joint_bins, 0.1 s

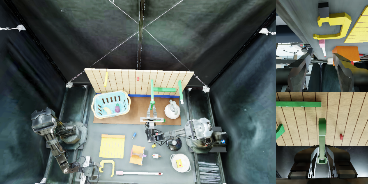R joints 7 20 23 -92 102 -48, 167 -95 252, 98 1 18, 0 100 -1, 11. L joints -70 -7 51 -111 -47 64, -230 230 91, -7 -74 -66, 100 -9 0, 44. Camera -216 12 1228, 44 -1 -90, 2 -100 2

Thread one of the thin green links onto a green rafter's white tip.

127 128 128 127 127 128 0 128 128 128 128 128 128 177
